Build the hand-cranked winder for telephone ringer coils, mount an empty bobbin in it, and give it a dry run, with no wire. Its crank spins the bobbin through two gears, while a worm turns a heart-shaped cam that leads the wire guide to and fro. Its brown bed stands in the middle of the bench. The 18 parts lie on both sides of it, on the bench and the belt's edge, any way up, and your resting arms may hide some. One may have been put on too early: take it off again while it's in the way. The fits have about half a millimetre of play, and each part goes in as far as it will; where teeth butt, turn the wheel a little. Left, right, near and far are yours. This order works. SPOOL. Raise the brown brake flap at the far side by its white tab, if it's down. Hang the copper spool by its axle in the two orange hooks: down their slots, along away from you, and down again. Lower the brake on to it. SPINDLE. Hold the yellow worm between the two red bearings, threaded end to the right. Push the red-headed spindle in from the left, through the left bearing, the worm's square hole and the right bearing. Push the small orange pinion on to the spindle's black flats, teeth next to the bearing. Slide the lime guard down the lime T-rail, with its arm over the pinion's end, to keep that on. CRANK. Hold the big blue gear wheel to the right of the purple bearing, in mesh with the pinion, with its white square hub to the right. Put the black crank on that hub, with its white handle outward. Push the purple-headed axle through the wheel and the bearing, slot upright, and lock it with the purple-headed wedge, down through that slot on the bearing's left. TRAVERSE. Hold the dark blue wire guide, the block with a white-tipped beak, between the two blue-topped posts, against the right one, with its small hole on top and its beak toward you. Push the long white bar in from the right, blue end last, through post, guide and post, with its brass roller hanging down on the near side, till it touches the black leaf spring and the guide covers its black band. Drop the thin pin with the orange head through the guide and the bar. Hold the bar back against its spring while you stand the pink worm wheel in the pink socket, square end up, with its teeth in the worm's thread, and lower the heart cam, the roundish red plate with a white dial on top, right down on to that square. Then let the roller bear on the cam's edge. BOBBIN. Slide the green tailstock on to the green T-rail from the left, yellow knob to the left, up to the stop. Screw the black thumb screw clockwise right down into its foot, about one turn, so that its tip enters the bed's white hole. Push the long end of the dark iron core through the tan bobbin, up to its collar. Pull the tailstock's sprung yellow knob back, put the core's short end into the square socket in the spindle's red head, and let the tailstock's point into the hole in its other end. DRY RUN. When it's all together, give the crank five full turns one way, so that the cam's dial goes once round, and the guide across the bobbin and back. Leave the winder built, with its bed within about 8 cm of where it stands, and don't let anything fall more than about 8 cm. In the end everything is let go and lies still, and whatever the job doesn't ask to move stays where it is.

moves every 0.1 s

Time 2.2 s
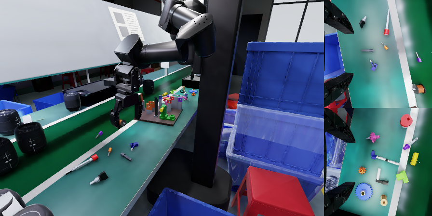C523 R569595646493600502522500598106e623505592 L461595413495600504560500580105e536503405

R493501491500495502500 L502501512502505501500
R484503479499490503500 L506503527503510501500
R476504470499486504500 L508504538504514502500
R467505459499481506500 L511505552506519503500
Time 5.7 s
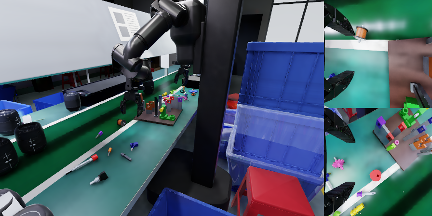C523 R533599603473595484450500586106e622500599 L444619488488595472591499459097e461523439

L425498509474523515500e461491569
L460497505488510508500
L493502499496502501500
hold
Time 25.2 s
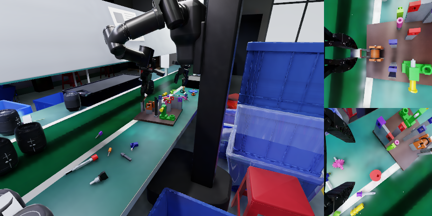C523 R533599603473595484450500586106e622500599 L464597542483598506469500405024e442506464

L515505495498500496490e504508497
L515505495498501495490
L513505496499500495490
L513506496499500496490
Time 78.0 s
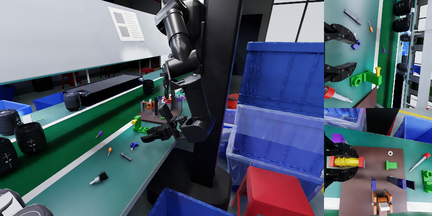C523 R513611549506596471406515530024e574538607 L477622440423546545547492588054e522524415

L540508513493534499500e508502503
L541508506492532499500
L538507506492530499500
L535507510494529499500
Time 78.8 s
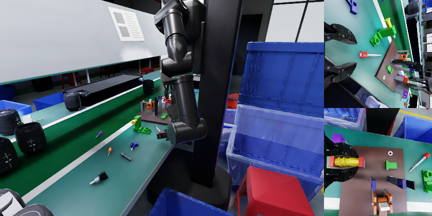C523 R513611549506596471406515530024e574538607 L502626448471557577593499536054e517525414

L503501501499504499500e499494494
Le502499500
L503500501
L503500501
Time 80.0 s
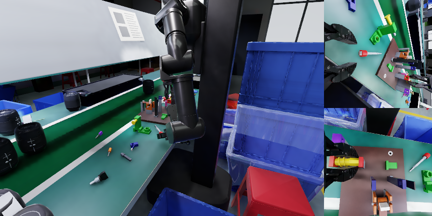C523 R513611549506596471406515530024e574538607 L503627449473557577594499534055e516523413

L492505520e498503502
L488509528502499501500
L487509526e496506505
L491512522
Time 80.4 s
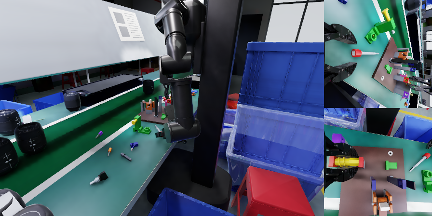C523 R513611549506596471406515530024e574538607 L499630458471556578594499535055e515524413

L493509516
L495506512
L498503505
L499501503
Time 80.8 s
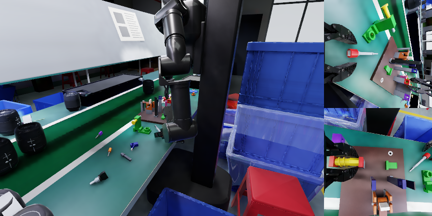C523 R513611549506596471406515530024e574538607 L498632462471555578594499535055e514525415

hold
hold
L499500500500500500460
L499500500500500500460
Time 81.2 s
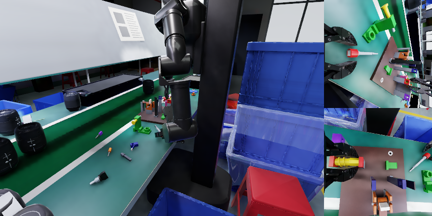C523 R513611549506596471406515530024e574538607 L498632462471555578594499535037e514525415

L499500501500500500460
L499500501500500500472
L500500500500500500475
L500500499500500500475
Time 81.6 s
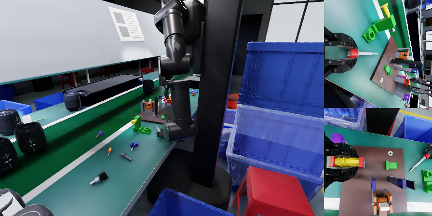C523 R513611549506596471406515530024e574538607 L498632462471555578594499535026e514525415

L500500499500500500475
L500500500
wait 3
L501495499
L501489497
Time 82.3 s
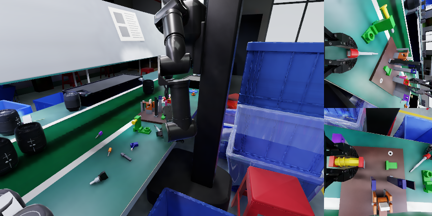C523 R513611549506596471406515530024e574538607 L497631462471555578594499535026e513524413

L504479496500502502490
L505472498500503503490
L504475515501508508490
L504481531501513514490
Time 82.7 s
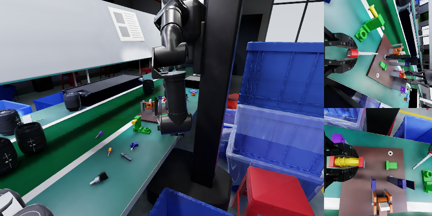C523 R513611549506596471406515530024e574538607 L500622465473553581596508526026e509515407

L500483547502517520490
L499483554503519523490
L498482558504520524490
L497483559503520524490
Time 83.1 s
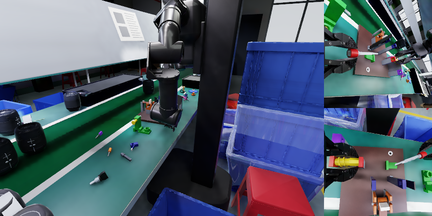C523 R513611549506596471406515530024e574538607 L501617486483544588592539499026e504513406

L495484554503518523490
L497484551503517521490e486503503
L497487540502514517490e486503504
L500488533502512513490
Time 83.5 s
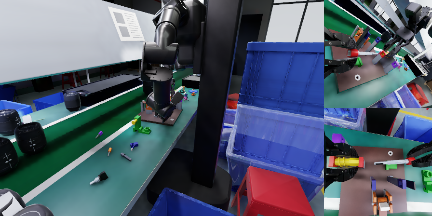C523 R513611549506596471406515530024e574538607 L500611505492538592575563480026e500514407

L501493521501508508490
L499495514501504505490
L500498507500502503490
L500499503
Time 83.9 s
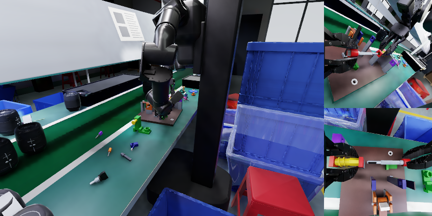C523 R513611549506596471406515530024e574538607 L500610509495537593570568476026e499515407

hold
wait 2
L499501501500501499490
L498501503500501497490
L498501502
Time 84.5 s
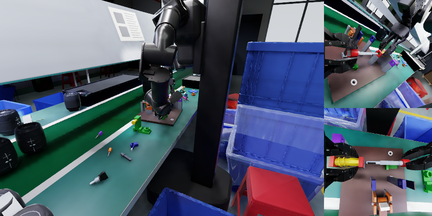C523 R513611549506596471406515530024e574538607 L500610510497537593571566476026e499515408

hold
hold
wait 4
L501500503
R499499499499502500490 L502500506
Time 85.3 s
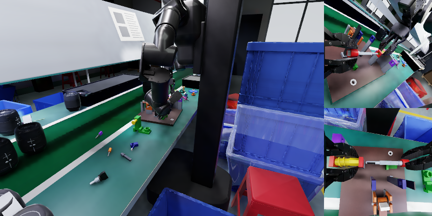C523 R513611549506596471406516531024e574538607 L500611511497537593571566476026e499516408

L503500509
L503499511
L504499511
L504499511
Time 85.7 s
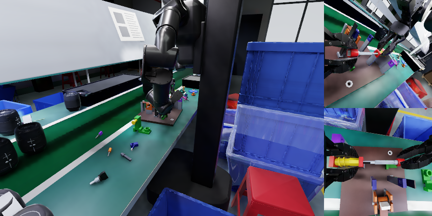C523 R513611549506595471406516532024e575538607 L502611515497537593571566476026e501517409

L503499510
L502499508
L501500504
L500500502
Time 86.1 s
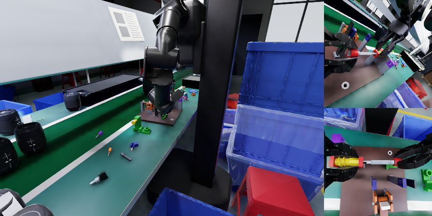C523 R513610549506595471407516532024e575538607 L502610517497537593571566476026e502518409

hold
hold
L502500504
L504500509
L505499514
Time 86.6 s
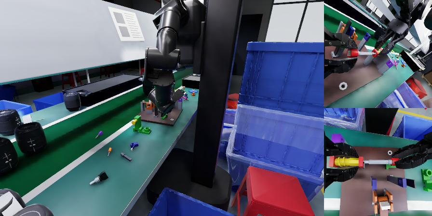C523 R513610549506595471407516532024e575538607 L503611519497538593571566475026e502519410

L505499517
L505499517
L505499516
L504499512
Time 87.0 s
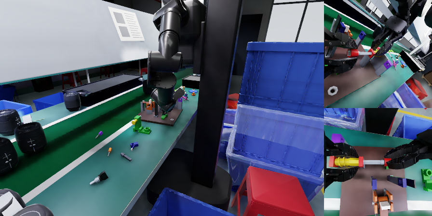C523 R513610549506595471407516532024e575538607 L505611526497537593571566476026e504522412

L503499508
L501499504
hold
hold
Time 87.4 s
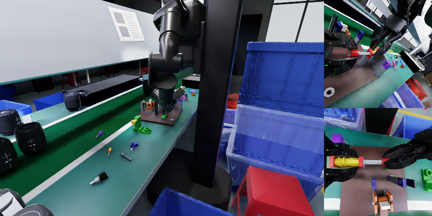C523 R513610549506595471407516532024e575538607 L506611527497537593571566476026e505523413

hold
R500500500500500500514 L502500504
L503500507
L504499510
R501501501500500500494 L503499511
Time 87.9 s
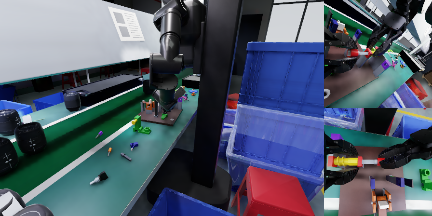C523 R513610548506595470406516532034e575538607 L507611530497538593571566475026e506524414

R502502503500500500491 L503499510
R501502503501500500493 L502500507
R501501504 L501500503
R501501503501500500495
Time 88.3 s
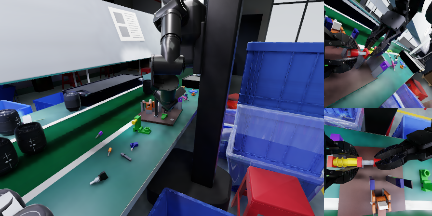C523 R513610548505595470406515531031e575538607 L507610532497537593571566476026e507525415

R501501503500500500495
R501501503500500500506
R500501503
R501501502
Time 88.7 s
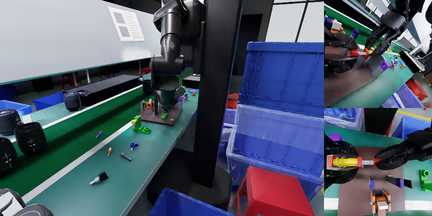C523 R513610548505595469406515531031e575538607 L507610532497537593571566476026e507525415

R501501502
R500501502
R500501502
R501501502
R501501502
R501501502
R501501502
R500501502 L502500504
R500501502 L503500508
R501501502 L505499514
R501501502 L506499517
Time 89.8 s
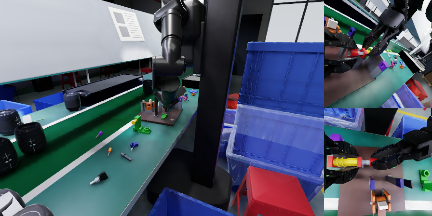C523 R513610548505595469406515531031e575538607 L509610536497537593571566476026e508527416

R500501502 L505500516
R500501502 L504500513
R501501502 L502500508
R501501502 L502500506
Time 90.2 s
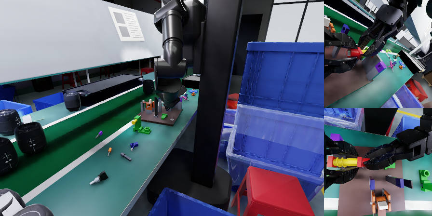C523 R513610548505595469406515531031e575538607 L510610541497537593571566476026e510529418

R500501502 L501500503
R500501502
R501501502
R501501502
R501501502
R501501502
R500501502
R500501502
R501501502
R501501502
R500501502
R500501502
R501501502
R501500501500500500520
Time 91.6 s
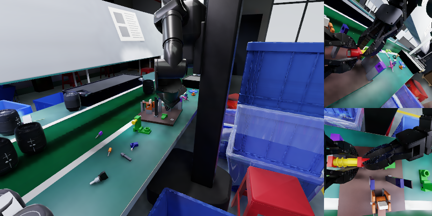C523 R513610548505595469406515531033e575538607 L510610541497537593571566476026e510529419

R500500500500500500520
R500500498500500500515
R500499498500500500506
R499493501
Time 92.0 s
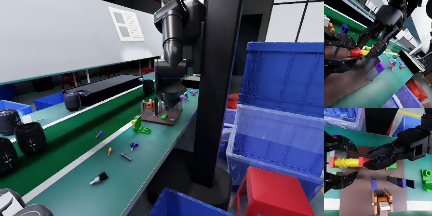C523 R513610549506595470406516531049e575537608 L510610541497537593571566476026e510529419

R498488503
R499477509500501500500
R500468513500502500500
R507477522502508499500
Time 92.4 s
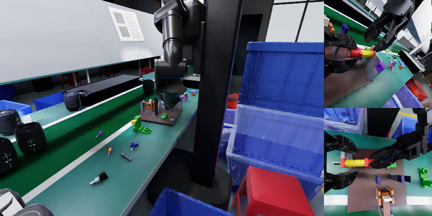C523 R514601554506595471408516535050e576535611 L510610541497537593571566476026e510529419

R517490530503513497500
R530500540503519494500
R535504548504524493500
R538506552505526492500
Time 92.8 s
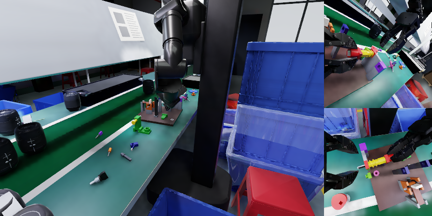C523 R525601571506597475424521561050e588527615 L510610541497537593571566476026e510529419

R538507552505525492500e548479485
R539507553506525492500e547482477
R540508553505527492500
R541507552505527492500
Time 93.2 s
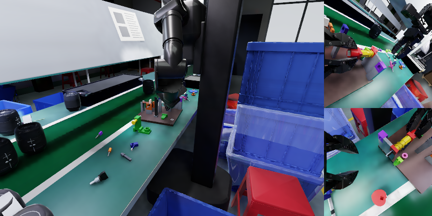C523 R540604593508597479454522586050e604521608 L510610541497537593571566476026e510529419

R540507554506526492500
R539507554506526492500
R538508554506527492500
R538507553505527492500e504506483
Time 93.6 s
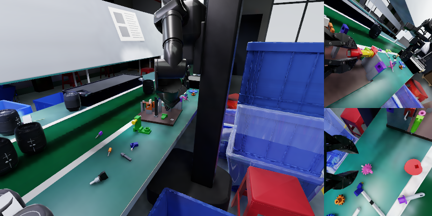C523 R555607615513598483491518598050e610518602 L510610541497537593571566476026e510529419

R538507553505526493500e499508488
R537508553506526493500
R536507554506526492500
R533507550505524493500
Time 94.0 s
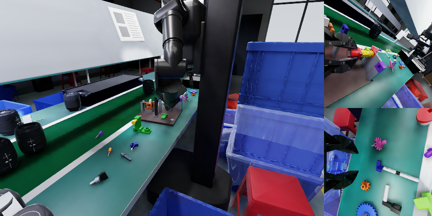C523 R571610636518597485529509595050e608521601 L510610541497537593571566476026e510529419

R530506547505522494500
R524505538504518495500
R519504531503515496500
R512503520502510498500
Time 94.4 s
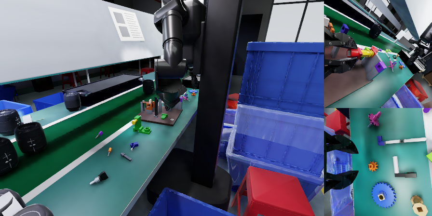C523 R581612651521597485552502586050e603524605 L510610541497537593571566476026e510529419

R507502512502506499500
R502501505
hold
hold
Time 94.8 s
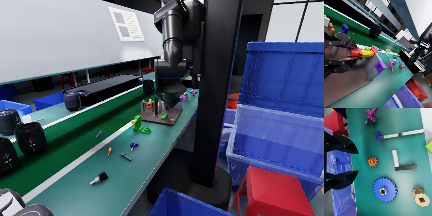C523 R582612653521597486555500584050e601525605 L510610541497537593571566476026e510529419

hold
R496506501
R494512503
R488524506
R484534508
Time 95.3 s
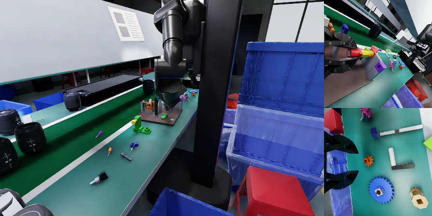C523 R579619656522597487555499584050e596529605 L510611541497537593571566476026e510529419

R489534502
R496530498
R501521496e483514489
R500513497e487511491
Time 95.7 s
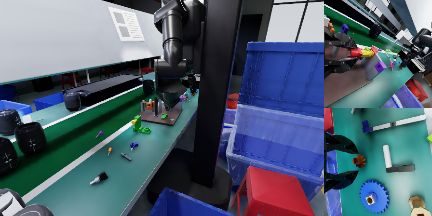C523 R578629656522597486555500584050e589535602 L510611541497537593571566476026e510529419

R498507497
R499502500
hold
hold
